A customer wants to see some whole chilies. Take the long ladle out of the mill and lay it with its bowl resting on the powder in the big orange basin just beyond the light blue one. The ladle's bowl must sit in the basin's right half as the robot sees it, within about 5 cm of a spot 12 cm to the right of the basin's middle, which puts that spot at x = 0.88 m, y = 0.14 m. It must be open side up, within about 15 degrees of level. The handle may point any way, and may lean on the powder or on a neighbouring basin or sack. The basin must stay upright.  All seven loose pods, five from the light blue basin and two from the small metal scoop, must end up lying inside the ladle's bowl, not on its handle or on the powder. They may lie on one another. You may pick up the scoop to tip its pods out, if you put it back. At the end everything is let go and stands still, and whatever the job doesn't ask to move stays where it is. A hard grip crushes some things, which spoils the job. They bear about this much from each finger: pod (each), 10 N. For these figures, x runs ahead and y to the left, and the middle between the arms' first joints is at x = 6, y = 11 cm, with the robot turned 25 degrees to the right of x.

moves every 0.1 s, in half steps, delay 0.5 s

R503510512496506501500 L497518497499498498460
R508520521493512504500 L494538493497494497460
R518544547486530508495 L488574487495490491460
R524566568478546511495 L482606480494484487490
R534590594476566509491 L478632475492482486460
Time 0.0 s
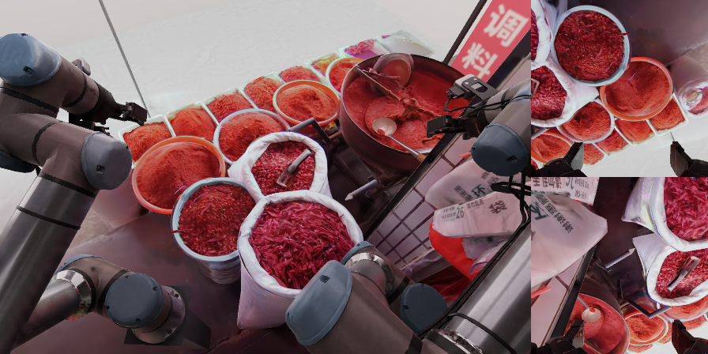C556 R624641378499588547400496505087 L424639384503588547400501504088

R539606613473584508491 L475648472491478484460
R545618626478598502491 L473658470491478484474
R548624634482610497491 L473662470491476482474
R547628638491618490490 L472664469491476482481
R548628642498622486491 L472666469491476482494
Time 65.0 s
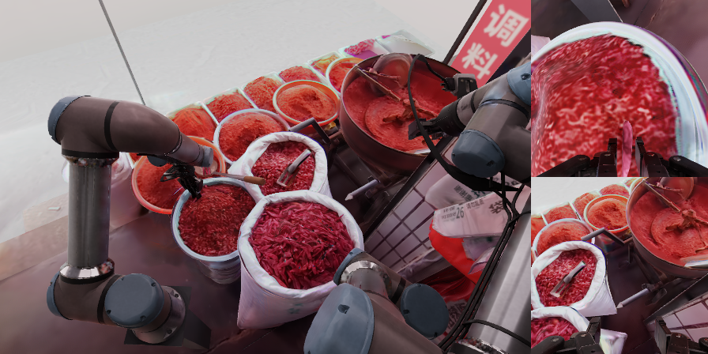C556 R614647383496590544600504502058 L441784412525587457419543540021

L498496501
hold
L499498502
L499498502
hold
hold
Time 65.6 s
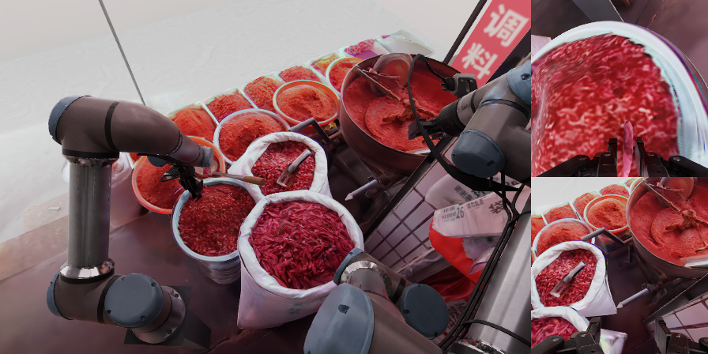C556 R614647383496590544600504502058 L441784412526586457419544539021

hold
L496502501
L494504502502500499500
L496504501
L496504501
L498504499
L499504496
L499504496
L499504496
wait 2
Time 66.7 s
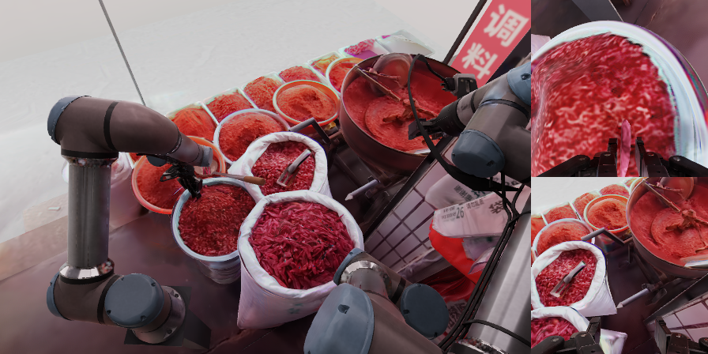C556 R614647383496590544600504502058 L441783413526587458419543540021

L499502498500500500491
L499502498500500500491
L501502498500500500491
hold
L502498499
hold
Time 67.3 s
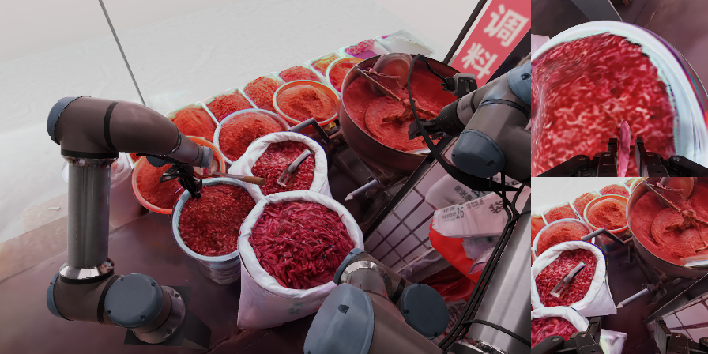C556 R614647383496590544600504502058 L440784413526587458419543540021

hold
hold
hold
hold
hold
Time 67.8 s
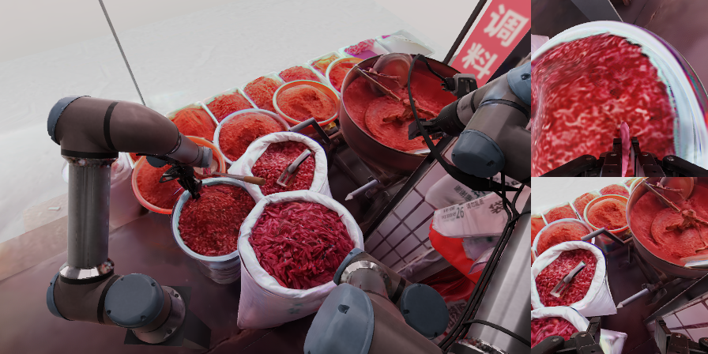C556 R614647383496590544600504502058 L440784412526587458419543540012

hold
L499496502
L499496502
L495482510
L490470517
L484454523
L479442529
L478438531
L478438531
L484454523
L488470516
L492484509
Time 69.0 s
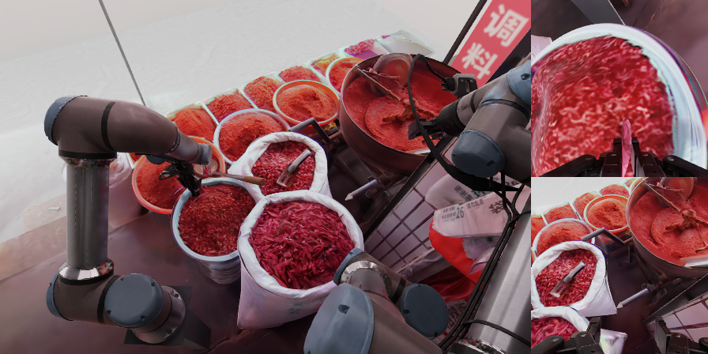C556 R614647383496590544600504502058 L440780414526587458419543540012

L493492506
L495496504
L497498503
hold
hold
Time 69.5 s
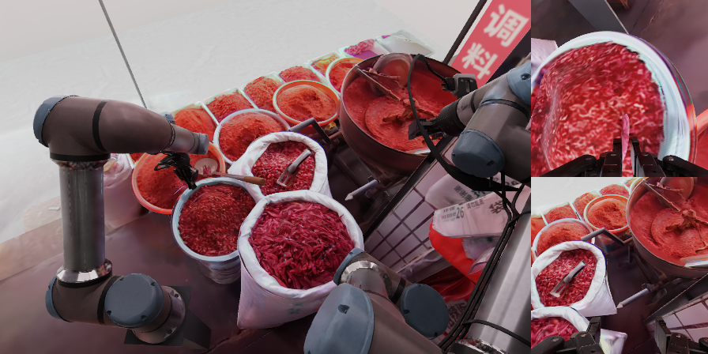C556 R614647383496590544600504502058 L438772418526587458419543540012

hold
hold
hold
L504510491503504510510
L505518482507508517510
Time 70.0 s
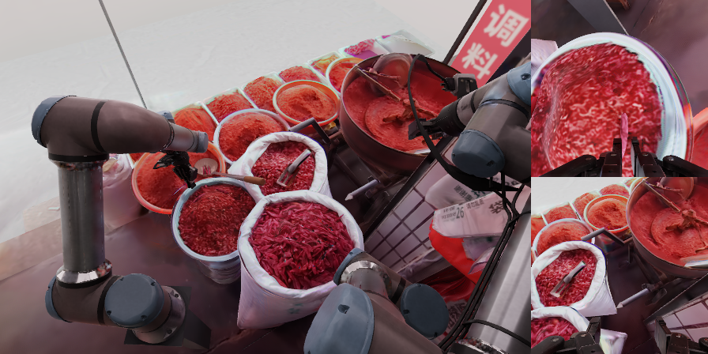C556 R614647383496590544600504502058 L437772418526587458419543540012

L510534464513516532510
L513546452519522542510
L513554452516518539500
L510558457513514530500
L508548469508508519500
L504538478505504511500
L501528483502502506500
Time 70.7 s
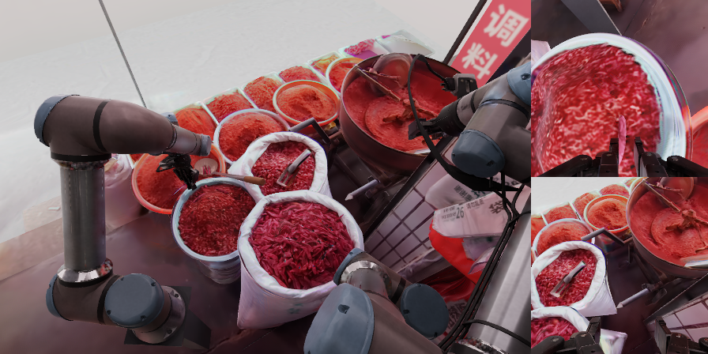C556 R614647383496590544600504502058 L437774416516590460418535545022

L501518489
L502512493
L501506496
L501504496
L501504496
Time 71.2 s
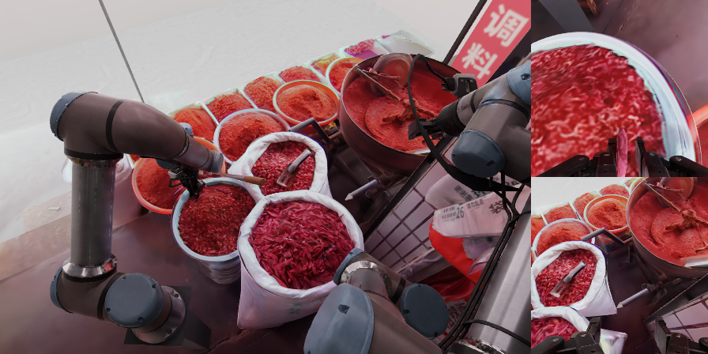C556 R614647383496590544600504502058 L439781411503594465417522551022

hold
hold
hold
hold
hold
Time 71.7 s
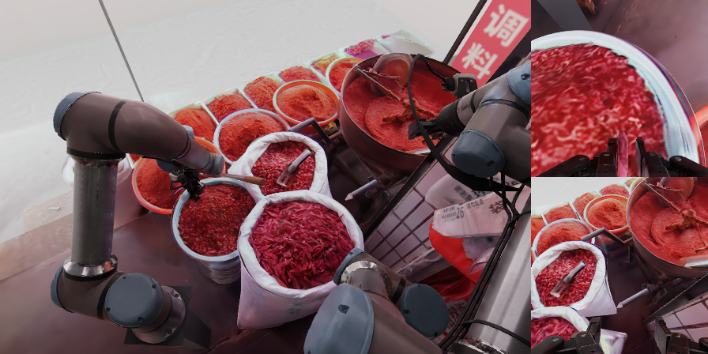C556 R614647383496590544600504502058 L439783410502594465417521551022

hold
L501500502
L500502500
L500504500
L500504500
L500506500
L501506498
L501506498
L501506498
L501506498
L501506498
L501506498
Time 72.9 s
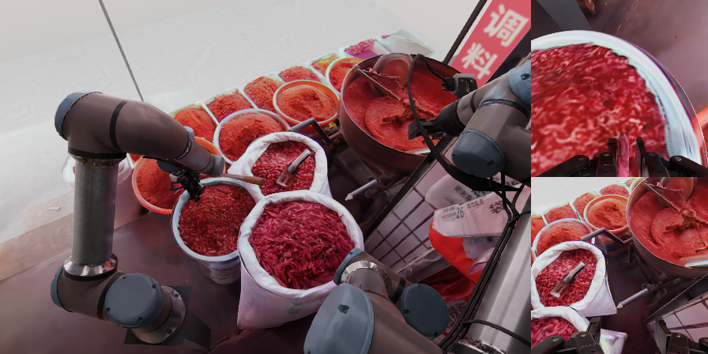C556 R614647383496590544600504502058 L439783410502594465417521551022

L501504498
L499504498
hold
hold
hold
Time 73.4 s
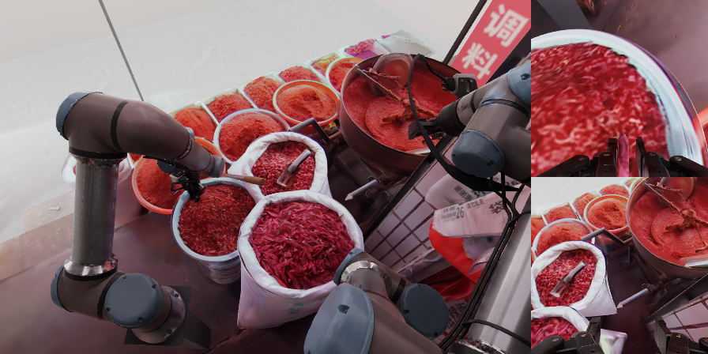C556 R614647383496590544600504502058 L439784410502594465417521551022

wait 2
L499500498
L500500500
hold
L500498500
L498496501
L498494501
L498492501
L498490501
L498490501
L498492501
L498494501500500500489
L499496502500500500489
L499496502500500500489
L499496502
L499498502
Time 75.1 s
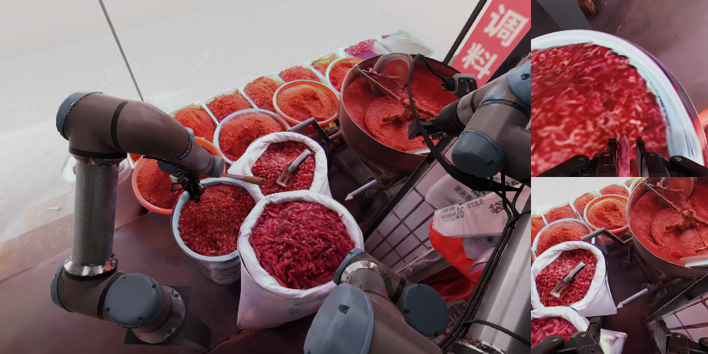C556 R614647383496590544600504502058 L439784409502593465417521551022

hold
hold
hold
hold
hold
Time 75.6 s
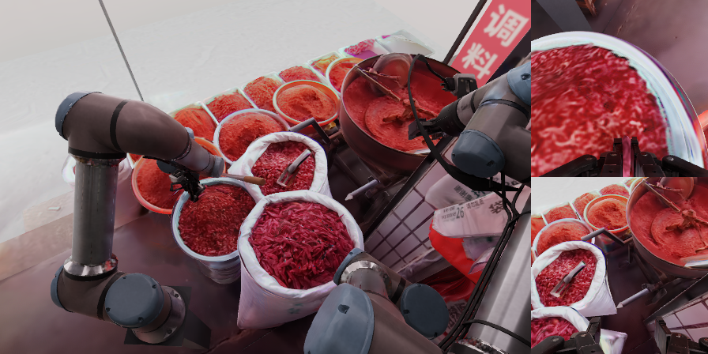C556 R614647383496590544600504502058 L438784409502593464417521551011

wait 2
L501498502
L501496502
L500480506
L500466513
L499448519
L498436523
L499432525
L498432523
L499448517
L499464511
L500480506
